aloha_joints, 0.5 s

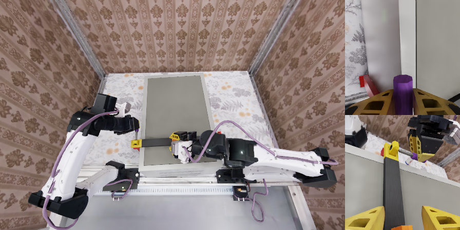R joints 77 55 52 -19 7 -34, 87 21 288, 30 88 -37, 83 -4 56, 36. L joints -18 57 70 -77 24 -27, 179 187 244, 28 -49 -82, 4 -85 52, 16. Camera -108 3 845, 50 3 -87, 0 -100 -3
[-0.318, 0.990, 1.226, -1.338, 0.415, -0.476, 0.17, 1.352, 0.953, 0.909, -0.340, 0.120, -0.595, 0.38]

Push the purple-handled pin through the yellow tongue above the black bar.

[-0.352, 0.954, 1.205, -1.360, 0.381, -0.512, 0.00, 1.352, 0.953, 0.909, -0.340, 0.120, -0.595, 0.39]
